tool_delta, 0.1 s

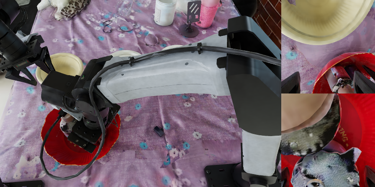R -104 515 220, -15 99 8, 44 -1 90, 91. L -260 447 350, 39 92 -11, 91 -36 20, 64. Camera 557, 3 83 56, 100 -4 0

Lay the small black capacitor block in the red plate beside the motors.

R498501465500499500501 L500500500500500500499
